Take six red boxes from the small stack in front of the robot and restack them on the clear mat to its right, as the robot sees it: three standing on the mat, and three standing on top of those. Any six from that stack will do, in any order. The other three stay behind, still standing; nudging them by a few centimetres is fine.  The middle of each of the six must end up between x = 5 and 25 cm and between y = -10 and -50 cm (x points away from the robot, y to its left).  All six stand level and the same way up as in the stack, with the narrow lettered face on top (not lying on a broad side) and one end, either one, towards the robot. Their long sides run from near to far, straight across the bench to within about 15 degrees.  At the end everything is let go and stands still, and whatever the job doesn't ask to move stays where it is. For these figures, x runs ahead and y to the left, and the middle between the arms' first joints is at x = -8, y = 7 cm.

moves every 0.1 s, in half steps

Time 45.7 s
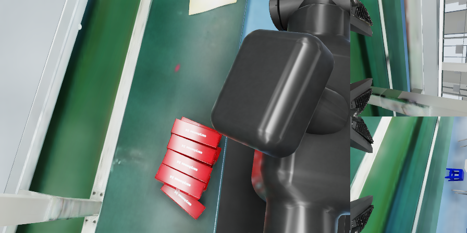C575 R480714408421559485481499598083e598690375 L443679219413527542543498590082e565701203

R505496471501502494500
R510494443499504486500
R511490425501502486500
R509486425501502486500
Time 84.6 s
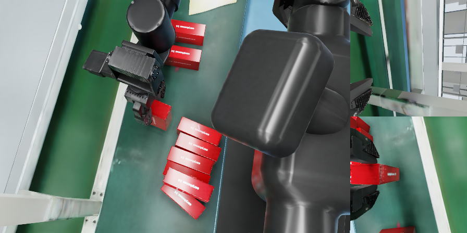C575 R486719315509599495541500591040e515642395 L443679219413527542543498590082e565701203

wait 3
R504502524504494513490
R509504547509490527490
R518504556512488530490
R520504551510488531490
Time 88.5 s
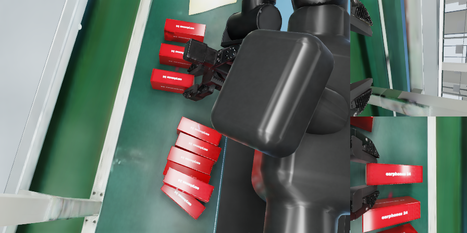C575 R509740340449585510520500598040e554652411 L443679219413527542543498590082e565701203

R506508501
R506506501
R506506501
R506506501
R506506501
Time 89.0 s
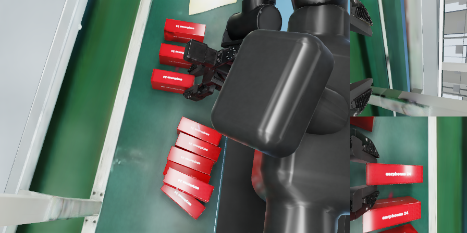C575 R509740340449586510520500598040e554652411 L443679219413527542543498590082e565701203

R504504501
R504504501
R504502501
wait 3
R500500500500500500514
R500500500500500500511
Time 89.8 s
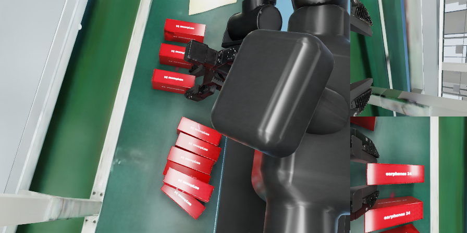C575 R510741340450586510520500598043e554652411 L443679219413527542543498590082e565701203

R498498500500500502509
R496498501
R496498501
hold
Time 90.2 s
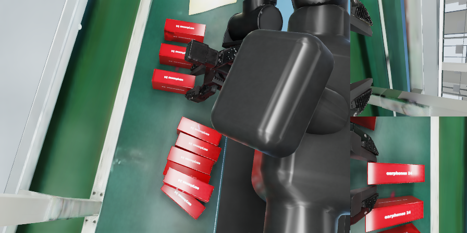C575 R510741340450586510520500598049e555651411 L443679219413527542543498590082e565701203

R496498499
R498456498
R498416498
R489418475498502498500
R486438454495502497500
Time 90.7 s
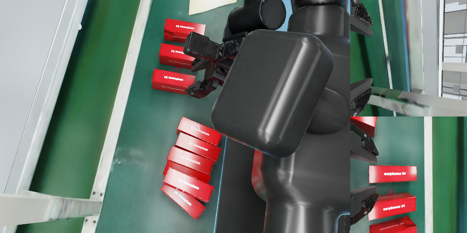C575 R510729338452587511521499598049e554648412 L443679219413527542543498590082e565701203

R482458436495502495500
R482470432490502490500
R486482454497502496500
R484480458502506500500e208364303
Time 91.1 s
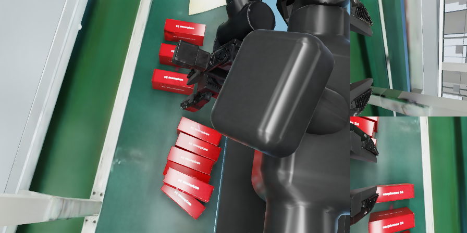C575 R507723326457590506523505597049e528645402 L443679219413527542543498590082e565701203

R498492478508504497500e271386324
R496494501512502498500e361418371
R493496519511502502500e453458445
R497498509e502492502
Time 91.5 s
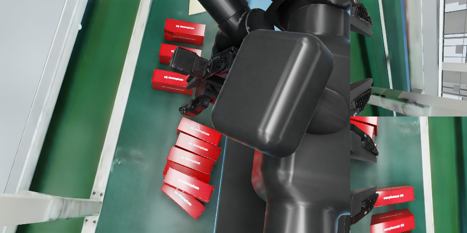C575 R507723324458590509525502597049e502632381 L443679219413527542543498590082e565701203

R503500504e513506518
Re514506520
Re514506520
Re511506518
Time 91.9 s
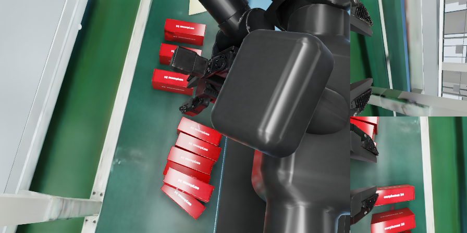C575 R507723325459591509525501597049e502631382 L443679219413527542543498590082e565701203

Re511506518
R475498494498506488508e515442516
R447498489494512477508e551424556
R426480465487516476506e559442565
R421470447483518475500e548472550
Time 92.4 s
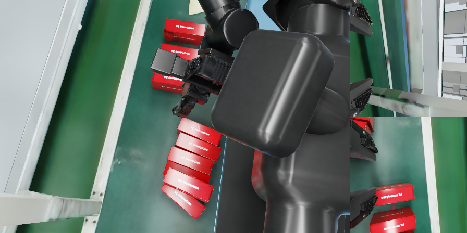C575 R502724324474596512531497595056e507625387 L443679219413527542543498590082e565701203

R435460424481520473500e518500521
R454454415482518477500
R475462419487510486500
R489470429495506493500
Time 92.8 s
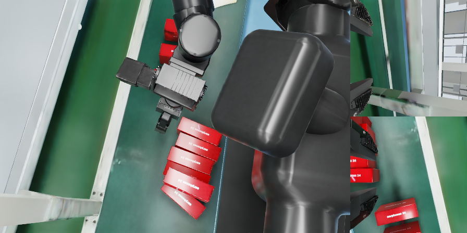C575 R496717310490599505541499591056e506626386 L443679219413527542543498590082e565701203

R495474430e458540451
R498474431e460542446
R505482428
R503482428
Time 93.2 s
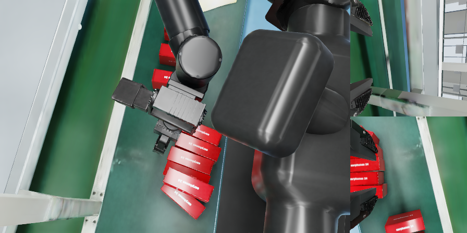C575 R496712296490599505542500591056e498631374 L443679219413527542543498590082e565701203

R504488430
R504490430
R504496434e476526433
R504498442e483526442
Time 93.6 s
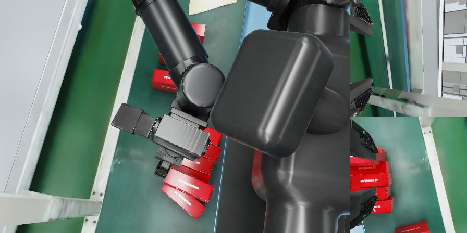C575 R497710283490599505541500591056e492634360 L443679219413527542543498590082e565701203

R506502456
R504500465
R503500471
R502500475
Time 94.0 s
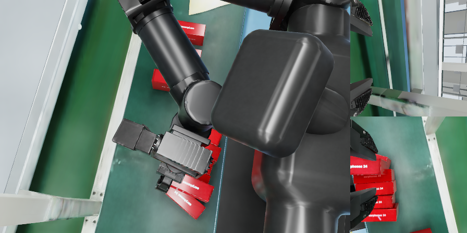C575 R497710276490599505541500591056e490635352 L443679219413527542543498590082e565701203

R503500481
R501500484
R501500486
R502500487
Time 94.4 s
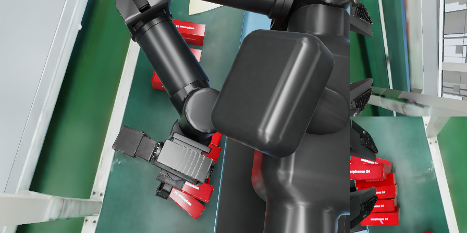C575 R497710272490599505541500591056e489636348 L443679219413527542543498590082e565701203

R502500489
R502502489
R502502489
R501500494
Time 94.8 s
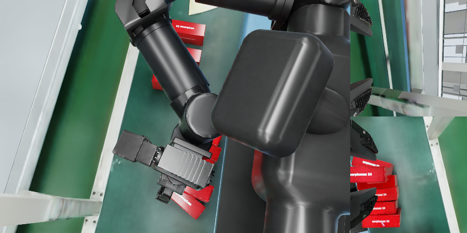C575 R498710270490599505541500591056e489636346 L443679219413527542543498590082e565701203

R502500498
hold
hold
R513512496
R527524491
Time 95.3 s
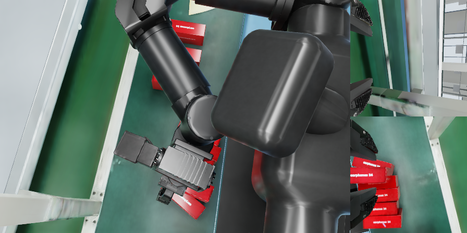C575 R499711270490599504542500591056e489637345 L443679219413527542543498590082e565701203

R523536494
R514542497
R509548503
R507548503e504530501
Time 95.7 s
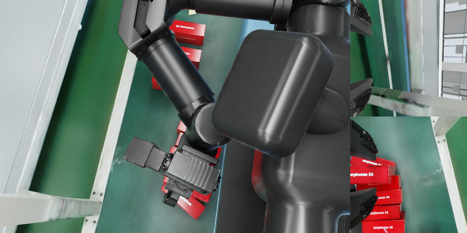C575 R501719269490599504542500591056e490644343 L443679219413527542543498590082e565701203

R502538502
R500520502500500498463
R502508502500500498463
R498502500500500500471e498492498
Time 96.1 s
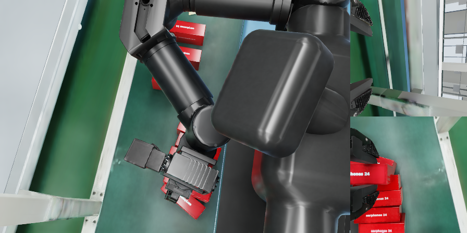C575 R502723269491599504541500591040e490647344 L443679219413527542543498590082e565701203

R500502500500500500481e497490496
R498500500500500500481
R500500500500500500481
R500492500
